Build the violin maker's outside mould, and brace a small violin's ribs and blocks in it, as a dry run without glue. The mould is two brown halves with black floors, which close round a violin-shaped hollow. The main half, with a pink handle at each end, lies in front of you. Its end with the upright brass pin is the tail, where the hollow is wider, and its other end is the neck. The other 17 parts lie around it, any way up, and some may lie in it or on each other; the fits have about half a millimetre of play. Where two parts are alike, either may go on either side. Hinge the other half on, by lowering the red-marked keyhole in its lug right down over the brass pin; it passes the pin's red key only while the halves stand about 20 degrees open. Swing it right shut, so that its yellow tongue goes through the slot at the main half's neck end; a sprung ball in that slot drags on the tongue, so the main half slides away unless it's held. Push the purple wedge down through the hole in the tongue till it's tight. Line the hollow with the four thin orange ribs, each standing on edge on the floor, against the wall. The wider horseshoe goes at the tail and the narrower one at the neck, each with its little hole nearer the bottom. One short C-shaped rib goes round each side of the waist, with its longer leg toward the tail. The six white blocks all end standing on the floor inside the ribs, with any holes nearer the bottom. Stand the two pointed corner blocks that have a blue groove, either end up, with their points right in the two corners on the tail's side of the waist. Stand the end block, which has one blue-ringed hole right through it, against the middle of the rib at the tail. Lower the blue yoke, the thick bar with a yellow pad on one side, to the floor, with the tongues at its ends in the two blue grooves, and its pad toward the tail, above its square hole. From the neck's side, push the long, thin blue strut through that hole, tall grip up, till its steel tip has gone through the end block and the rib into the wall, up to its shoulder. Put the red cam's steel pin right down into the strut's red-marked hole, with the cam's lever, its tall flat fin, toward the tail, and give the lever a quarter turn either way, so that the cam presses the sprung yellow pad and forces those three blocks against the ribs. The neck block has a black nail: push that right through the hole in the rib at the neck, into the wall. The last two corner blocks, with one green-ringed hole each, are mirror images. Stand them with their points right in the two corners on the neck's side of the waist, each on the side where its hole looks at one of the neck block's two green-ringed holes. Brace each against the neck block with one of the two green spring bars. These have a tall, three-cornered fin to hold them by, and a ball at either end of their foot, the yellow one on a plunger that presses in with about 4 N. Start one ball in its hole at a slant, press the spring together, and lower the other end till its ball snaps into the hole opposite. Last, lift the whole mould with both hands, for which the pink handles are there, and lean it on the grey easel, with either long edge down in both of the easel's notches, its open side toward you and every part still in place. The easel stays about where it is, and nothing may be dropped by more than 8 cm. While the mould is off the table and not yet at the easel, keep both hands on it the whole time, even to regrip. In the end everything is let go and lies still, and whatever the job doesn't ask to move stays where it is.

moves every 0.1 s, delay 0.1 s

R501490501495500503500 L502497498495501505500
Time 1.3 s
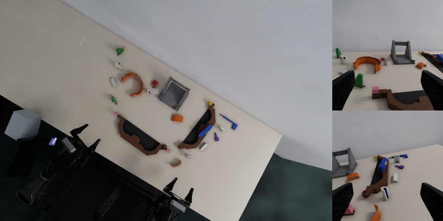C585 R524782177551522583581520445100 L403773246574508567568490427100

R502481503491500507500 L503495496491502510500
R505473509487500510500 L506491496487503514500
R508471515485500511500 L507489497485503515500
R512475522484501512500 L510489499484503515500
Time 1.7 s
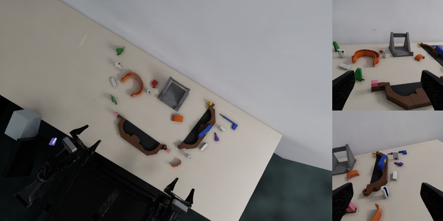C585 R525776178550534580579519443100 L405772245574522564567491426100

R514478527484501512500 L511489500484504514500
R517484533484501511460 L514489501484505513500
R518488537485501511460 L516489502484505513500
R513494527489501507460 L511492502489504509500
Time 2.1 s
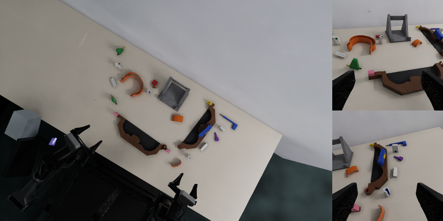C585 R530769187545554572576519438077 L408769244571545554565489424100

R513498528490501506472 L512493503489504507500
R515502531489501507485 L515493504488505508500
R515502528490501505495 L516492503489506506500
R516505531490501505500 L517491503490506505500
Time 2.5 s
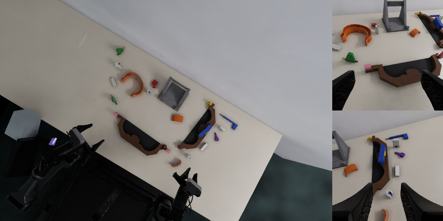C585 R533768195540564565574519435040 L411767245568558546563487423100

R516509534489501505500 L519493504489507505500
R516508533490501505500 L519493505489507505500
R516514533489501504500 L519495505490507504500
R516517533489501504500 L518497506490507503500
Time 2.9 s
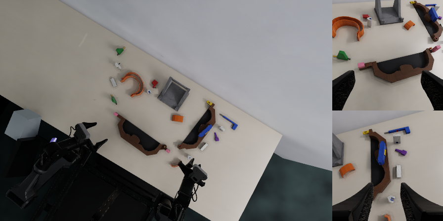C585 R538772207536575555572516432040 L417766247566568532558482421100

R516519534489501504500 L518499506490507502500
R516523533489502504500 L513498504493505501500
R515526532489502504500 L508498501496503500500
R515528532489501503500 L505497501
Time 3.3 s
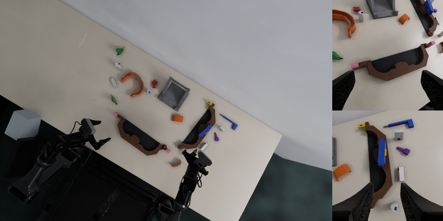C585 R543778219532583546570512430040 L421766248564573522554477419100

R511520521493501502500 L504497501
R510522519493501501500 L504496501
R511525521492501502500 L503496501
R512531526491501502500 L503496501
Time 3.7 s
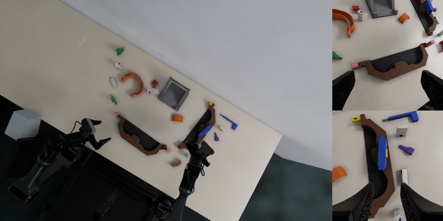C585 R546786226529588538569509428040 L421766248564574521554477419100

R509523518493500501500 L503497501
R507523514494501501500 L504497501
R507521513494501501500 L504497501
R507522514494501501500 L504496501
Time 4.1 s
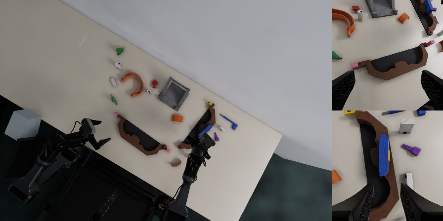C585 R548795233526591531568506427040 L421766248564574521553477419100

R506521512494500500500 L503496501
R505516508496500500500 L503497501
R505513506496500499500 L503497501
R505511505497500499500 L503497501
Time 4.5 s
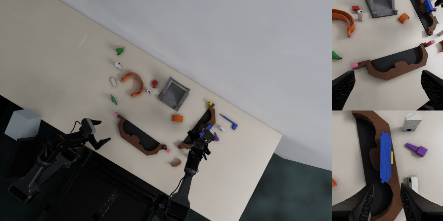C585 R549801236525593526567503426040 L421766248564574521553477419100

R505510505 L503497501
R504509504497500500500 L504497501
R504508504 L504497501
R504508504 L504497501
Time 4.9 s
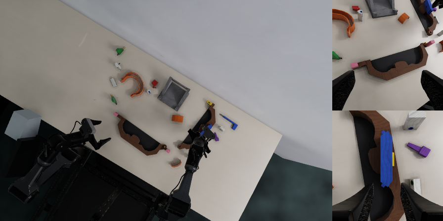C585 R550805238524594524567502426040 L421766248564574521553477419100

R504507503 L503497501
R503505502 L503497501
R503502502 L503497501
R503500502 L503497501
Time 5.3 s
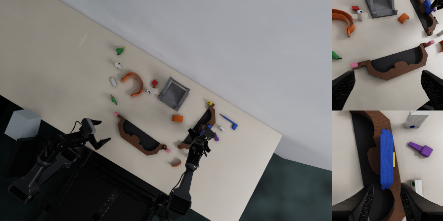C585 R550807238524594523567501426040 L421766248564574521553476419100

R503500502 L503497501
R503500502 L502497501
R503500502 L502497501
R503500502 L502497501
R503500502 L503497500
R503500502 L502497500
R503500502 L502497501
R502500501 L502497501
L502497500
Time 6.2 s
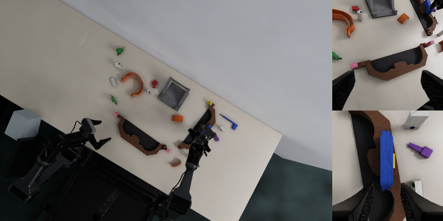C585 R550807238524594523567501426040 L421766248564574521553476419100

L502498500
L502498500
L502498500
L502498500
L502498500
L502498501
L502498501
L501499500
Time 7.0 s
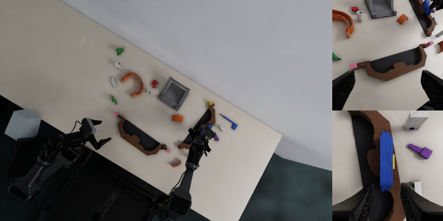C585 R551807238525594523567500426040 L422765248565573521553476419100

hold
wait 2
R504507503
R507513505
R507512504
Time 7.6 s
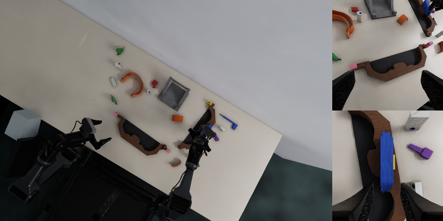C585 R551808239525594523567500426040 L422765248565573521553476419100

R506511504
R507510503
R507509503
R507508502
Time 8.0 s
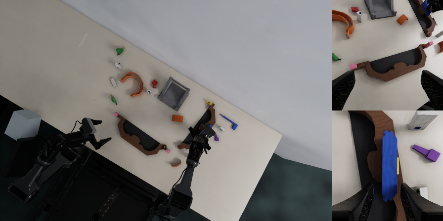C585 R552812241524594523567500426040 L422765248565573521553476419100

R506507501
R506507501
R506505501
R506505500
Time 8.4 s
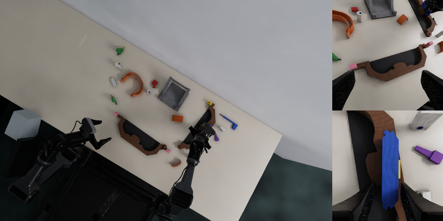C585 R552815242524594523568500426040 L422765248565573521553476419100

R506505500
R505504500
R504502500
R504500499
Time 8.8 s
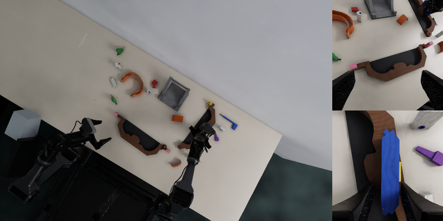C585 R553817242524594523568500426040 L422765248565573521553476419100

R504499499
R504499499
R504499499
R504499499501501500461
R503499499501501500461
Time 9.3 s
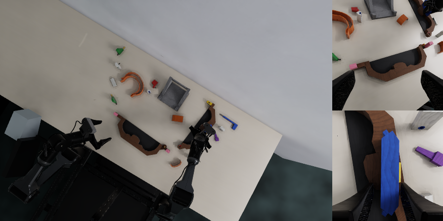C585 R553817242524594523568500426032 L422765248565573521553476419100

R501500499501500500476
R500500499500500500480
R500500499500500500480
R500500498500500500480
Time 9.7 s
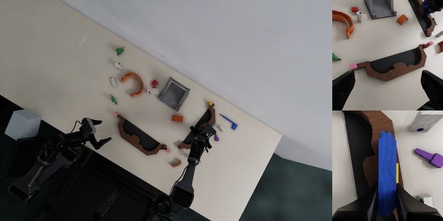C585 R554817242525594524567501426021 L422765248565573521553476419100

R500500498
hold
R500500498
R500500498
R500500498
R500500498
R500500498
R500500498
R500500498
R500500498
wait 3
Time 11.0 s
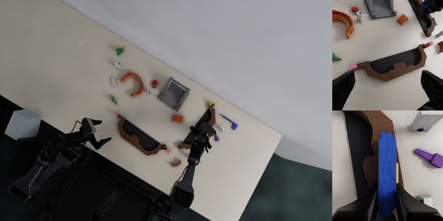C585 R554817242525594524567501426021 L422765248565573521553476419100

hold
R501497492499502500490
R502494486499504500490
R504492473499508500490
R505490465499510500490
R504491474500508500490
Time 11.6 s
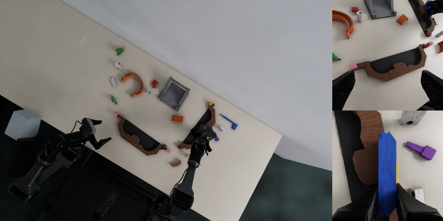C585 R554816236526594521564500423021 L422765248565573521553476419100

R503492473500508500490
R502493469500509499490
R501494464500511499490
R501496462501512499490
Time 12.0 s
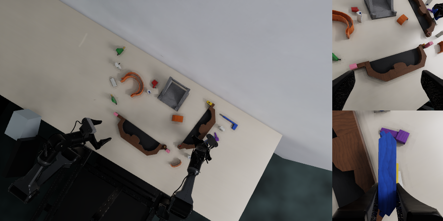C585 R555814224527595516555498417021 L422765248565573521553476419100

R501497462501512499490
R500498464501511499490
R498501463501511499490
R497503463501511499490
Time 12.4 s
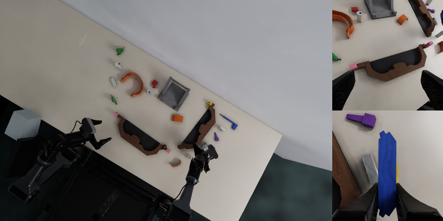C585 R555814210530595511544496410021 L422765248565573521553476419100

R496504464501510499490
R496505468501509499490
R496505474501507499490
R497505480502506499490
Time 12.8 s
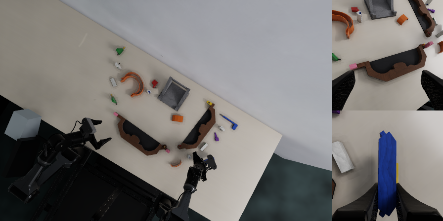C585 R553816197531595506534495406021 L422765248565573521553476419100

R497504485502505499490
R498503490502504499490
R499503494501503499490
R499504496
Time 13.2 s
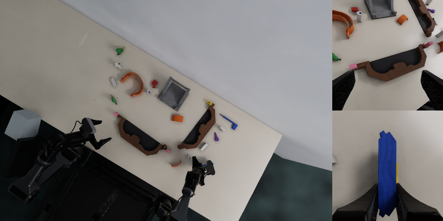C585 R551818190532595505528495404021 L422765248565573521553476419100

R499505497
R499505498
R499505498501501500490
R499505498
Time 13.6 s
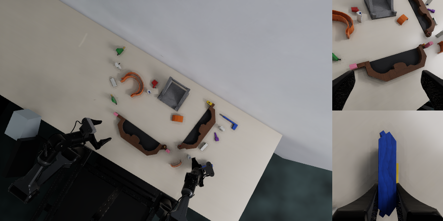C585 R551820188532594504527495404021 L422765248565573521553476419100

R499504499
hold
hold
R501500502
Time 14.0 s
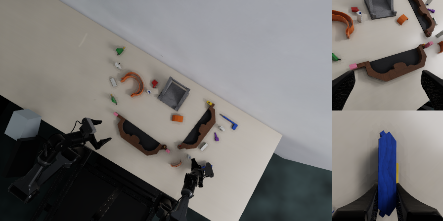C585 R550821187532594504526495404021 L422765248565573521553476419100

R501500502
R501500502
R500500502
R500500502
hold
R500500502
R500500502
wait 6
R500502501
R500504500
R500506499
R500506499
R499507498
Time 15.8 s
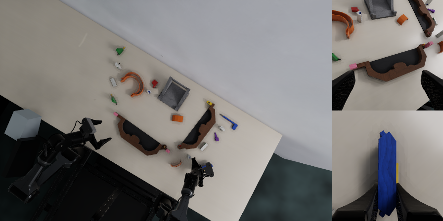C585 R551822188533594505526496403021 L422765248565573521553476419100

R498508497500500500490
R498507496
R498505496
R498503496
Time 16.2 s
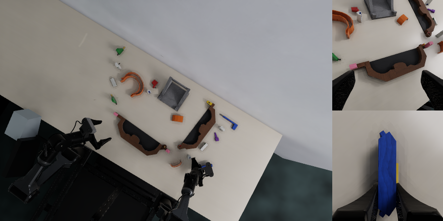C585 R551824188533594506526497403021 L422765248565573521553476419100

R498502496
R498502496
R498502496
R498502496
R498502496
R499502497
R499502497
R499502497
R499502497
R500500500
hold
R500499500
hold
R500499500500500500519
R500499500501500500519
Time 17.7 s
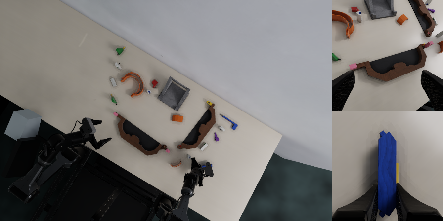C585 R551824188533594506526497404022 L422765248565573521553476419100

R500499501501500500516
hold
hold
hold
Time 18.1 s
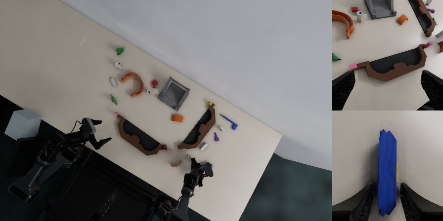C585 R550824188533594506526497404039 L422765248565573521553476419100

hold
R500496501
R499495501
R497490501
R496487500
R494482499
R493480499
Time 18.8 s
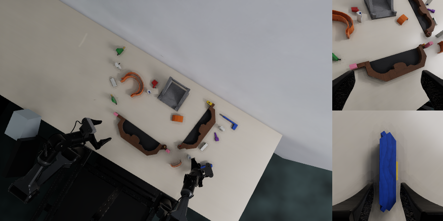C585 R550822188533594507526498404039 L422765248565573521553476419100

R494481500
R495484501
R499486508500498500500
R502486516499496500500
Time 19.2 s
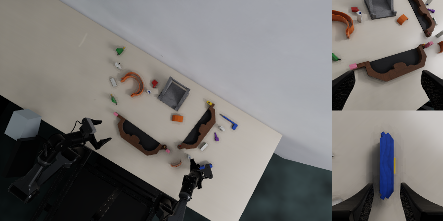C585 R548817188533594507526498404039 L422765248565573521553476419100

R506486528500492500500
R508487537499490500500
R506492531499491501500
R505494533499490501500
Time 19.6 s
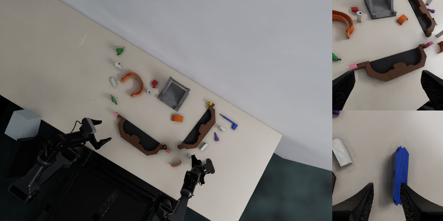C585 R551812196533594510534498406039 L422765248565573521553476419100

R505494536499489501500
R506494541499487501500
R505494544499486501537
R505496545499486501537
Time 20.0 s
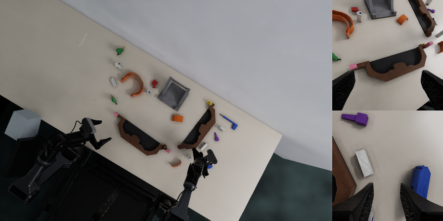C585 R554810208531594513545498411046 L422765248565573521553476419100

R504497545500486501523
R502498545500485501505
R501499546500484501500
R500499546500484501500
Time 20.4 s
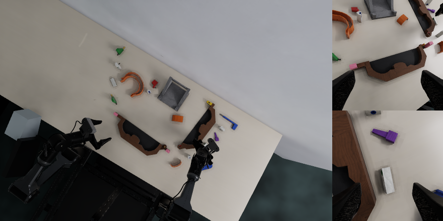C585 R556810223528594519558498419076 L422765248565573521553476419100

R499501542501485501500
R498502536501487501500
R497502530501489500500
R497501525500491500500
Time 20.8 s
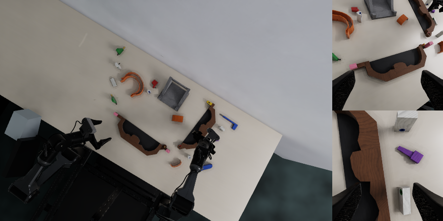C585 R557811236525594524570500429076 L422765248565573521553476419100

R497501520500493500500
R497501517500495501500
R497502514500496501500
R497502513501496501500
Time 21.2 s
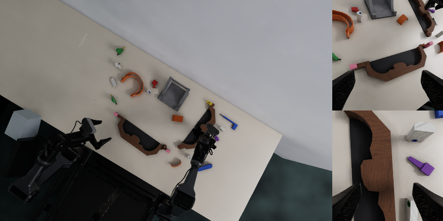C585 R557812242523594526575500434076 L422765248565573521553476419100

R496501512501496500500
R496501512501496500500
R497501513501496500500
R497500512501497500500
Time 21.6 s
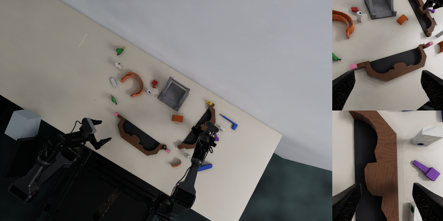C585 R557813244522594526577499437076 L422765248565573521553476419100

R497499508
R497498506
R497498505
R497498504
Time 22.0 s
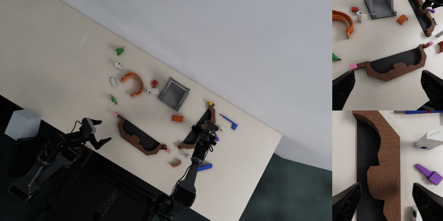C585 R557813246522594527578500438076 L422765248565573521553476419100

R497499504
R497499504
R497499504
R497498504
R497498504
R497498503
R497499502
R498499502
R498499501
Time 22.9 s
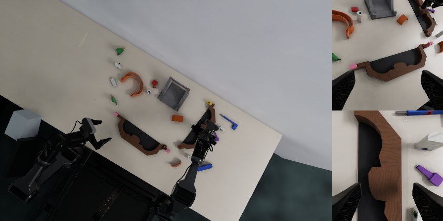C585 R557813246522594528579500438076 L422765248565573521553476419100

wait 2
R501507503
R503513504
R503512504
R504512505
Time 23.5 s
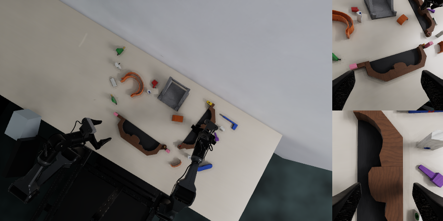C585 R557815247521594527579500438076 L422765248565573521553476419100

R504510507
R504509507
R504508507
R504507506
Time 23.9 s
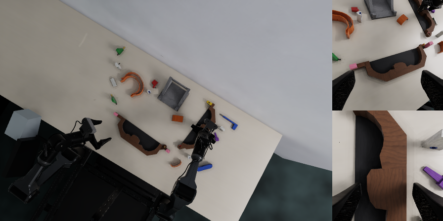C585 R557819248521594526579500439076 L422765248565573521553476419100

R504506506
R504504505
R504504505
R504505505
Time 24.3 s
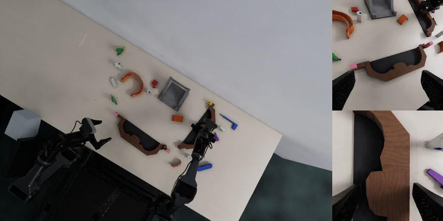C585 R557822249521594526579500439076 L422765248565573521553476419100

R504503504
R503501503
R503499503
R503498503
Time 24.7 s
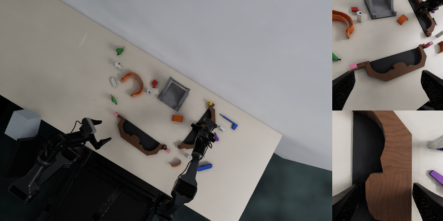C585 R558823249521594527579500439076 L422765248565573521553476419100

R503498502
R503499502
R503499502
R503499502
R503499502
R503499502
R503499502
R502499501
R502499500
hold
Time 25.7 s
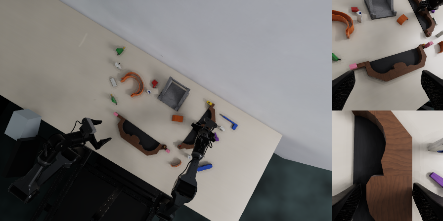C585 R558823250521594527579500439076 L422765248565573521553476419100

hold
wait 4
R500500500500500501460
R500500500500500501460
R500500500500500501460
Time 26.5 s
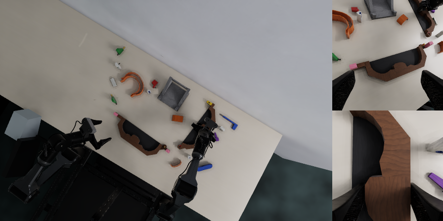C585 R559823250521594528579500439060 L422765248565573521553476419100

R500500500500500500460
R499500500500500500460
R500500500499500500460
hold
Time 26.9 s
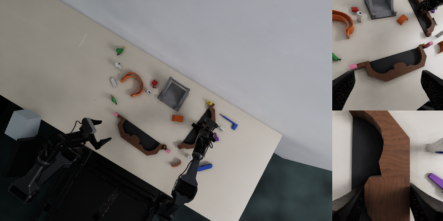C585 R559823250521594528579501439058 L422765248565573521553476419100

hold
hold
hold
hold
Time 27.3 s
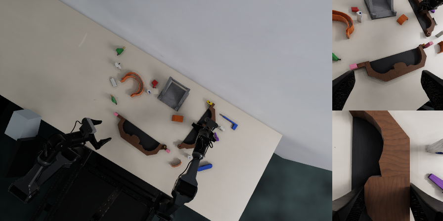C585 R559823250521594528579501439058 L422765248565573521553476419100

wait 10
R496491499500499500490 L508500498498502499500
R494482499500498500490 L516500495496505497500
R487471495500495500490 L527503492494507496500
R481461493500493500490 L536506489492508495500
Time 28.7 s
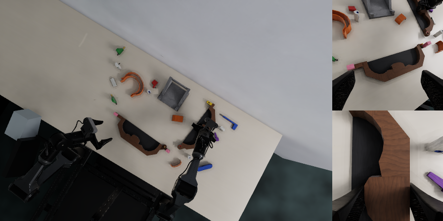C585 R558822249520595526579500439058 L424766247566573517551473418100

R481461496502492499490 L534506491494507495500
R476462495503490499490 L535507492494506495500
R472464492503489499490 L536510490494506496500
R468464489502487499490 L539511488493506495500
